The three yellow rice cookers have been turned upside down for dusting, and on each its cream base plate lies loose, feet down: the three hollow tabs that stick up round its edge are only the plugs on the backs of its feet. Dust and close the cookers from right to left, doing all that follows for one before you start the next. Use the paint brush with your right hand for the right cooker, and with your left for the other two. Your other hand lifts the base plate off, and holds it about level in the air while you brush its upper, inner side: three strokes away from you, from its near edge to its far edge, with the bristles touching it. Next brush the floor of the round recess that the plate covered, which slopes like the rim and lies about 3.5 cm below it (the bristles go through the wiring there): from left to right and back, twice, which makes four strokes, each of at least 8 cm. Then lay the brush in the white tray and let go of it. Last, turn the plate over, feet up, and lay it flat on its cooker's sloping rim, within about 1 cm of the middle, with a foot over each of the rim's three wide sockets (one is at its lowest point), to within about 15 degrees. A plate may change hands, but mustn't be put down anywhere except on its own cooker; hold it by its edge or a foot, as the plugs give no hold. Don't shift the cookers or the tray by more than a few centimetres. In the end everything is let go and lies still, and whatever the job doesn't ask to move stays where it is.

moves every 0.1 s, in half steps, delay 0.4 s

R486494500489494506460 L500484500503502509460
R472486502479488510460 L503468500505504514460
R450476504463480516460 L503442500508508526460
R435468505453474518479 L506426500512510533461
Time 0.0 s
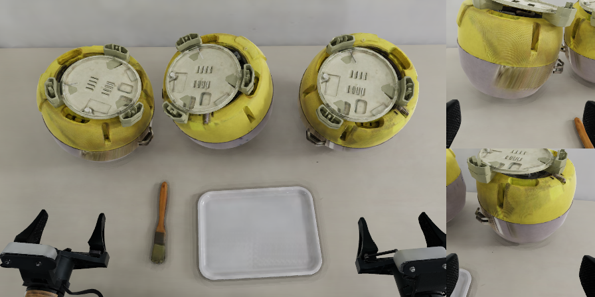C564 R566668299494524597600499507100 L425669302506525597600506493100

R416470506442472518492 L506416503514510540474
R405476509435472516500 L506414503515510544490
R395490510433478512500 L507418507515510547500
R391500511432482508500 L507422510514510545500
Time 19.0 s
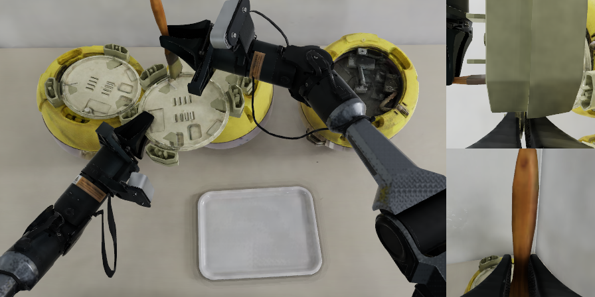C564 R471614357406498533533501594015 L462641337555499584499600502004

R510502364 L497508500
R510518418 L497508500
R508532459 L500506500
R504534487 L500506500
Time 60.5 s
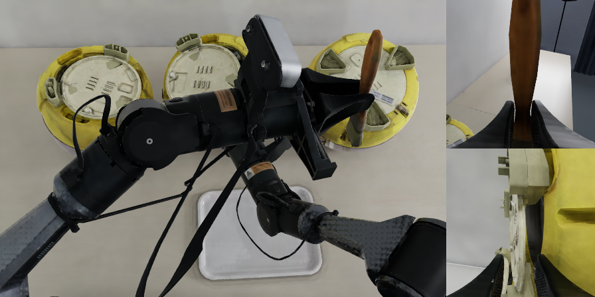C564 R492659351458508590522598502027 L534589310596512524525492404014

R483498534
R484502532
R488506520
R493508507
R497508500
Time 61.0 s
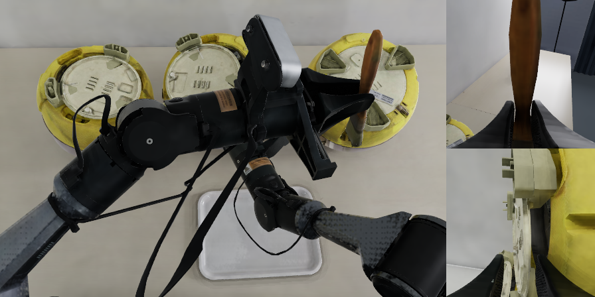C564 R491658353458507591521598503027 L534589310596512524525492404014

R497508500
R497508500
R499508499
R499506499
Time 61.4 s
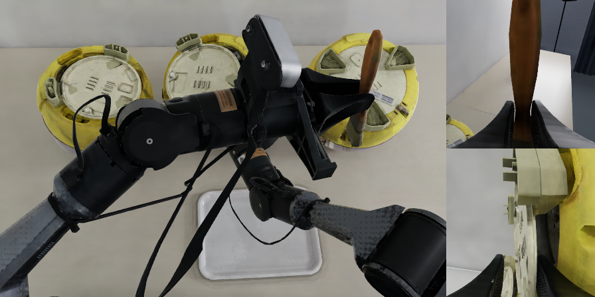C564 R489658357458506591520598503027 L534589310596512524525492404014

R499504499
hold
hold
R500502500499498499474
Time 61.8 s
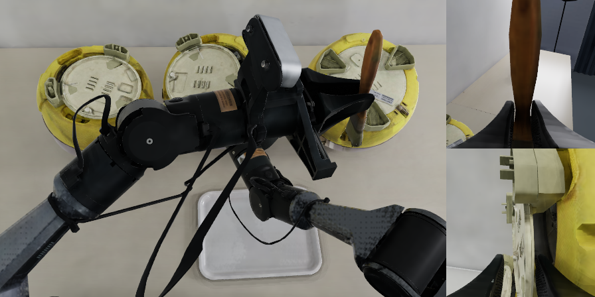C564 R489658357458507590521598502027 L534589310596512524525492404014

R500502500500498500474
R500502500500500500489
R501504499
R503508500
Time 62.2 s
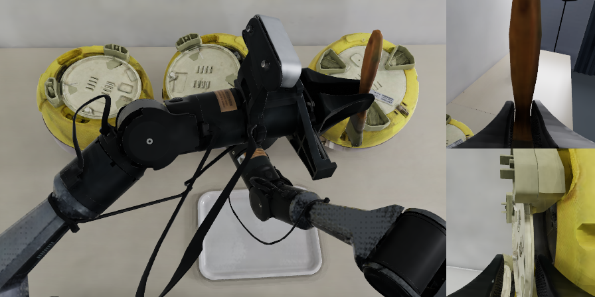C564 R489658357458507590521598502027 L534589310596512524525492404014

R503508500
R503508500
R503508500
R499488496501500501497
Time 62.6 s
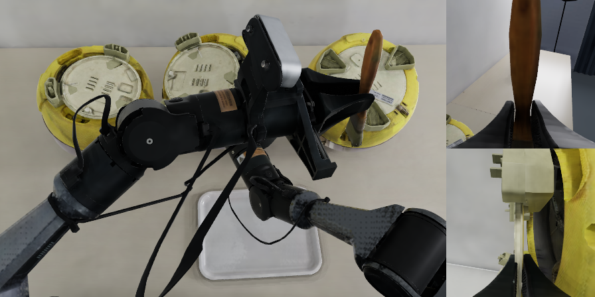C564 R489657357457506590522598504004 L534589310596512524525492404014

R497470494504498504497
R492444491510498507497
R487418487517496509497
R519402473511494514497 L493498510504498501490
R551386461505490520497 L484494518510496502490
R586398436498488518497 L474490536517490503490
R610424421494488511497 L467488552523488503490
R613438407500488500497 L468492559524486505490
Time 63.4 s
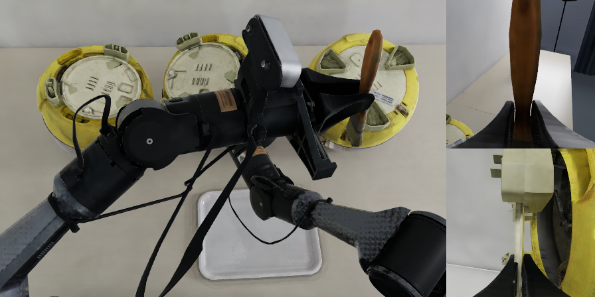C564 R489654356457506590520598503004 L534589310596512524525492404014

R607440398507488493497 L471496562523486506490
R606428408513496499497 L488512542511492506490
R609420419513504507497 L501528527503496506490
R601422441511510517497 L514544511494500506490
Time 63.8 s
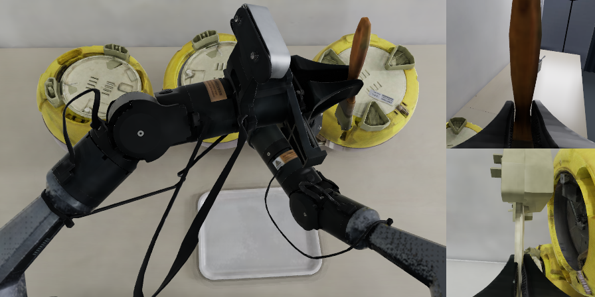C564 R503643346451508587512599497004 L531587316595511529529500404014

R590430455508514520497 L520554500489502506490
R573442466508512520497 L521554496486502505490
R560450470507512518497 L521548490486504505490
R536460479508508514497 L514534495490502504490
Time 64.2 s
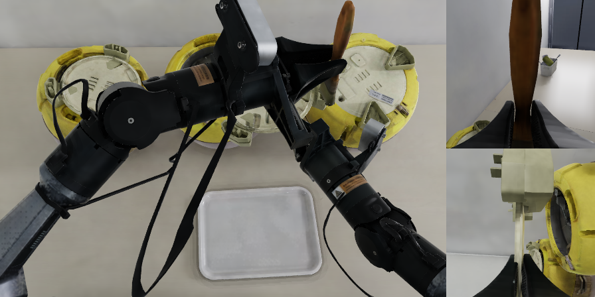C564 R522635332451509587512599497004 L528587321593510534533508406014

R516468487511502506497 L508524500493500504490
R507470493511500503497 L507520504
R504470493513500502497 L506518506
R502470493513500502497 L506518506
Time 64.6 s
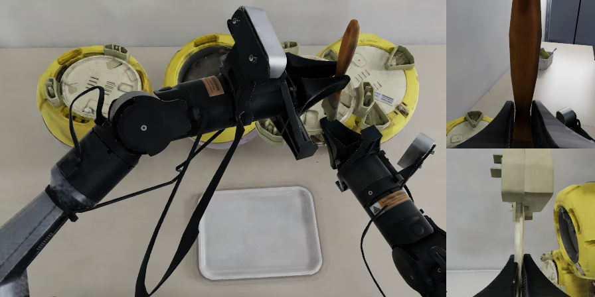C564 R534629327457506590501600495004 L530593319594514532532505405014

R500468494514500500497 L506516506
R500472494511500500497 L504516507
R499478496508498500497 L503514506
R497484497506498503497 L501508504
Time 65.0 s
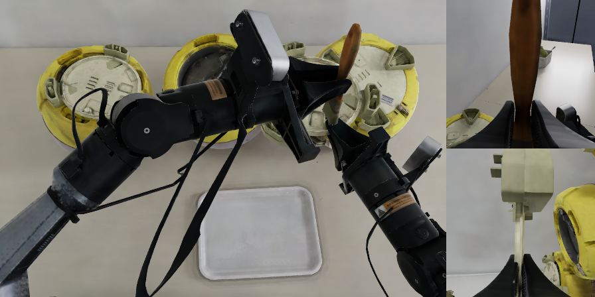C564 R535629327459506591499600493004 L531593319594515532532503405014

R497490500
R500492500
hold
hold
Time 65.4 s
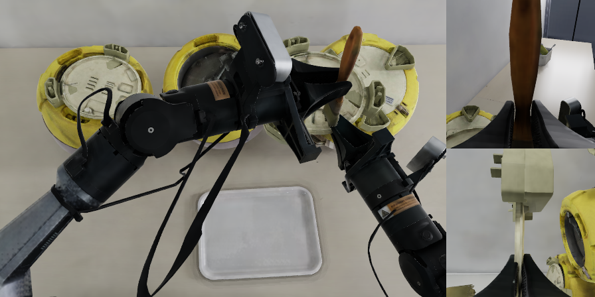C564 R536627326459502591500600498004 L531595319593516532532503405014

hold
hold
hold
hold
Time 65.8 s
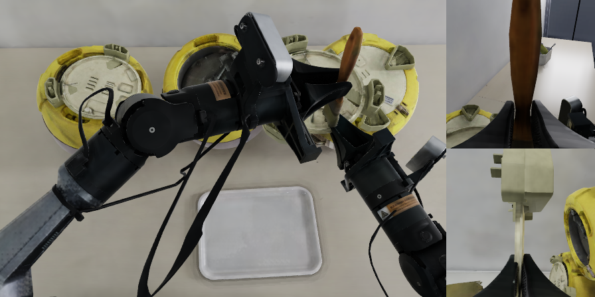C564 R536626326458501591499600499004 L531596319593517532532502405014

hold
hold
hold
L503520500
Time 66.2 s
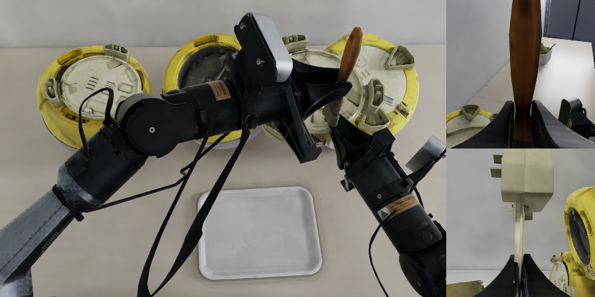C564 R536625326458500591499600499004 L531596319593517532532502405014

L506540503
L504548504
L500542500
L498518507
R499496499 L498512516
R499494499 L501508550
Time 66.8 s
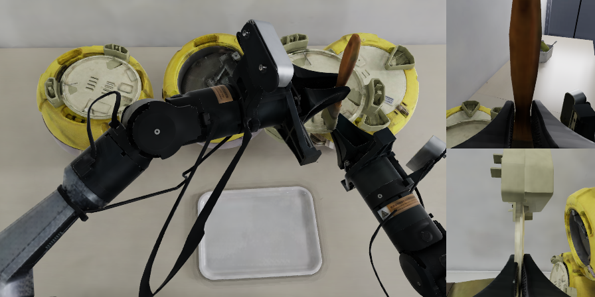C564 R536625326458500591499600499004 L532600320593518532532502405014

R497496500 L502508585
R499496499 L504508613
R500496500 L505508626
L504506622
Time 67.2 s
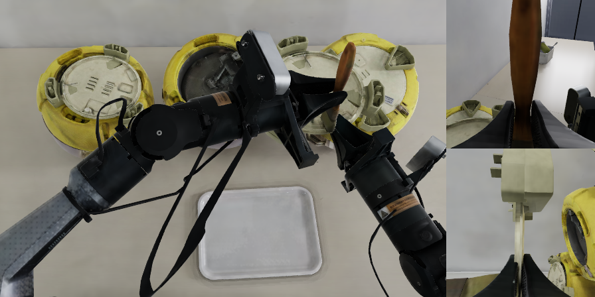C564 R536626326458502591499600498004 L532603321593515532532503405014

L503506612499506501490
L503506578499506501490
L501508550
L500478520
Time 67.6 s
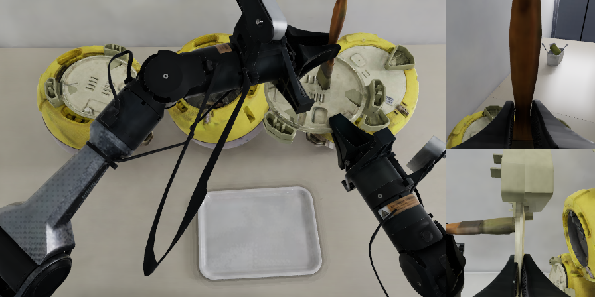C564 R536626326459501591499600499004 L532603342593515533533503406014

L499448501500504500490
L491446456499502501490
R500504500 L486456416497500503490
R500504500 L482476364
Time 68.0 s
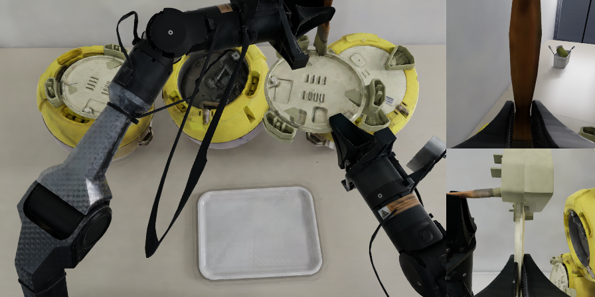C564 R536626326459500591499600499004 L533603357594514532532502405014

R500504500 L484482326
R500504500 L481496334
R500504500 L481502360
R500504500 L487520412503500497490
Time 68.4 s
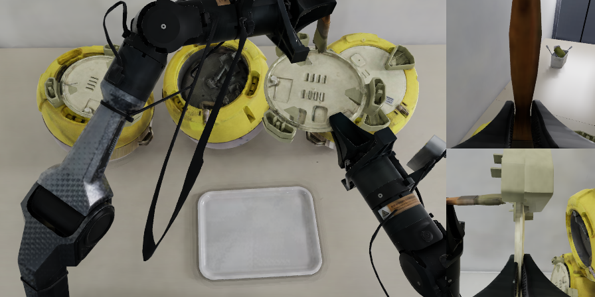C564 R536625326458500591499600500004 L531597351593517532533500405014

L494536453
L497542480
L499540490500500500490
L499520501
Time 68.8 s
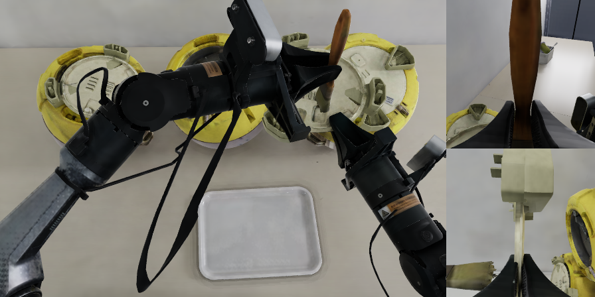C564 R536625326458500591499600500004 L529597324594517531531502405014

L500510511
R500494500 L502508548
R500494500 L505508582
R500496500 L504506613
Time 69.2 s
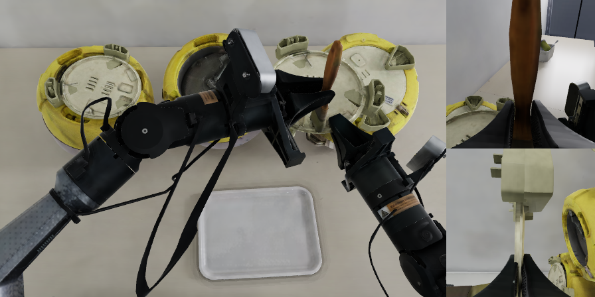C564 R536626326459501591500600498004 L528603321593516532532502405014

L505506626500504500490
L504506622
L503506612
L503506578
